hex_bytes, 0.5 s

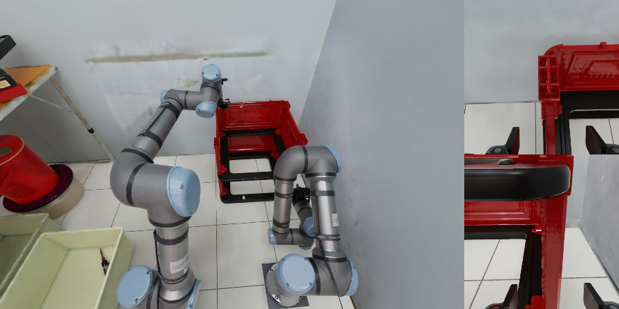R 331 923 611, -4 34 94, 100 0 4, 67. L -93 575 869, -3 87 50, 100 0 5, 67. Camera 1062, -1 73 68, 100 1 0

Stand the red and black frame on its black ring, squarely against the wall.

done
